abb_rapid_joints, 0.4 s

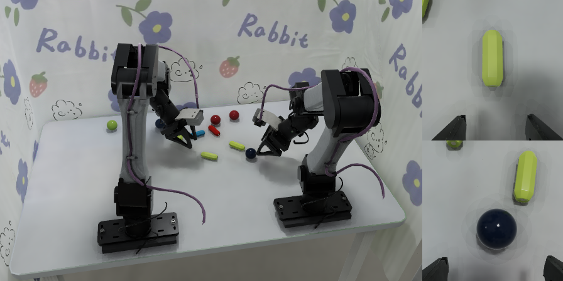R joints -5 71 26 -27 -36 -59, 225 -152 62, 31 56 -77, 87 -50 -1, 58. L joints -13 118 78 -62 36 110, 292 57 55, -31 -54 -78, -87 49 1, 37. Camera -660 162 864, 75 -13 -65, -17 -99 0
T_ROB_R: MoveAbsJ [-5.2,70.9,26.2,-26.8,-35.8,-59.0], vmax, fine, tool0;
T_ROB_R: g_MoveTo 58.4;
T_ROB_L: MoveAbsJ [-13.4,118.4,78.0,-62.5,36.5,110.1], vmax, fine, tool0;
T_ROB_L: g_MoveTo 36.8;

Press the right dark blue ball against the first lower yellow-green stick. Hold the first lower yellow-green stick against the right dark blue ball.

T_ROB_R: MoveAbsJ [-2.8,74.2,24.4,-20.1,-34.8,-56.1], vmax, fine, tool0;
T_ROB_R: g_MoveTo 57.9;
T_ROB_L: MoveAbsJ [-15.7,118.3,75.5,-58.2,36.8,107.2], vmax, fine, tool0;
T_ROB_L: g_MoveTo 36.6;
